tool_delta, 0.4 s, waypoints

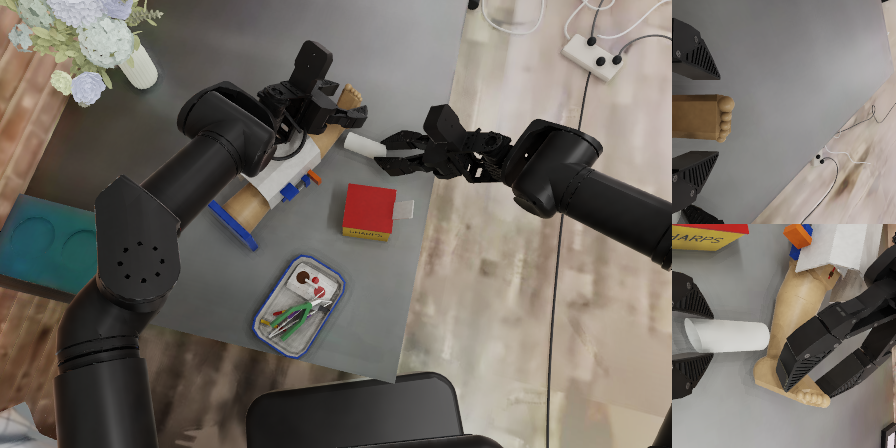R 100 866 416, -69 66 31, 39 -2 92, 33. L 24 817 507, 48 69 53, 74 0 -67, 69. Camera 901, 0 96 29, 100 0 0

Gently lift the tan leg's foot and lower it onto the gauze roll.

R500500500500500500467 L498501503500500500450
